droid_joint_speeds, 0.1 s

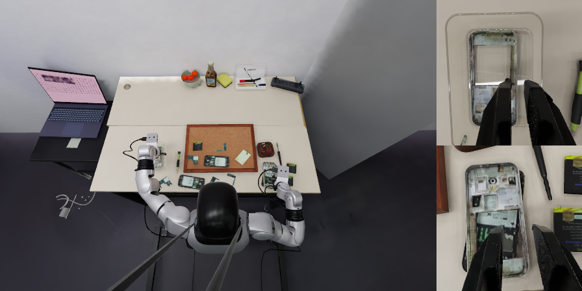R joints 6 -48 -28 -29 83 71 -33, 238 -286 53, 63 -8 -77, -13 -99 0, 25. L joints -68 61 -36 43 -64 73 -3, 361 324 83, 42 7 -91, 10 -99 -3, 11. Camera -46 -2 1002, 44 1 -90, 1 -100 -1

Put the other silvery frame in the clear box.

[0.00, 0.00, 0.00, 0.00, 0.00, 0.00, 0.00, 0.67, 0.00, 0.06, 0.00, -0.03, -0.02, 0.00, -0.09, 0.87]
